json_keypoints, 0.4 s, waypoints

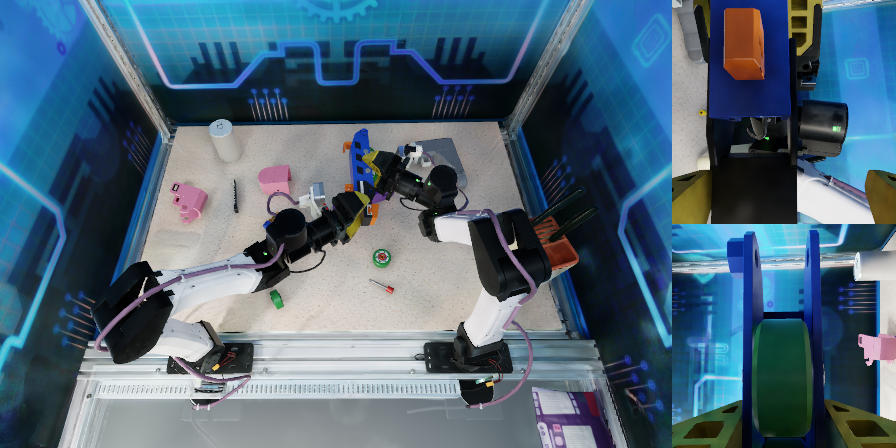R 397 -68 248, 46 88 14, 3 14 -99, 33. L 262 -54 263, 55 -84 -5, -6 -9 99, 76. Camera -164 -8 951, 49 1 -87, 0 -100 -2
{"right": {"points": [341.9, -173.3, 231.9, 396.1, -71.6, 274.4, 397.9, -64.3, 222.4]}, "left": {"points": [196.1, 46.7, 268.2, 259.1, -58.0, 310.5, 264.5, -49.1, 214.7]}}

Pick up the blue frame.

{"right": {"points": [341.9, -173.3, 231.9, 396.4, -70.7, 267.9, 397.6, -65.2, 229.0]}, "left": {"points": [181.9, 69.3, 258.5, 244.6, -37.6, 295.7, 247.1, -25.7, 199.6]}}
